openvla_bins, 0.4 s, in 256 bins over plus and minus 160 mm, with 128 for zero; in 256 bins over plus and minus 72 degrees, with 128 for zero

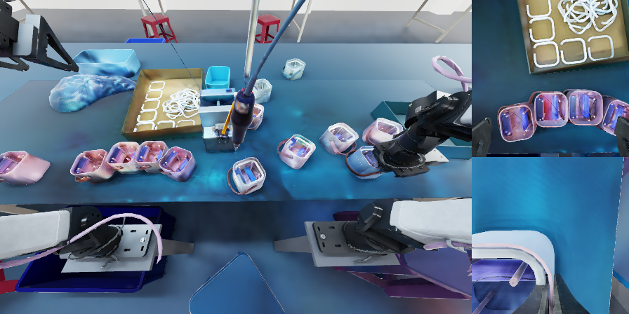R 460 42 450, 31 51 80, 7 83 -55, 2. L -360 -174 270, -2 5 100, 100 1 2, 90. Camera 457, 1 -54 -84

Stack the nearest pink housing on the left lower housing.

156 82 116 128 126 125 0 128 128 128 128 128 128 255
